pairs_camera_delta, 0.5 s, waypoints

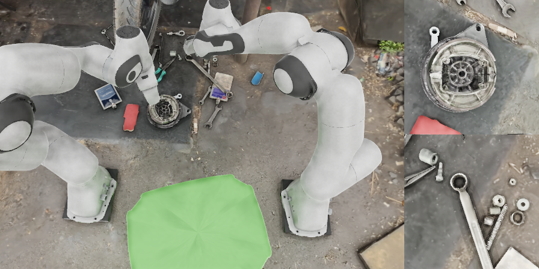R 15 -352 1291, -15 33 93, 91 -32 26, 57. L -198 -165 1131, 5 47 88, 39 80 -45, 46. Camera 1187, 2 -42 -91

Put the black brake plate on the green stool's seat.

R: position x=-20 y=-15 z=+23 rotation rx=-2.8 ry=+2.1 rz=+0.7 grip=+1 | L: position x=+28 y=+3 z=+32 rotation rx=+3.7 ry=+10.4 rz=+34.8 grip=-1
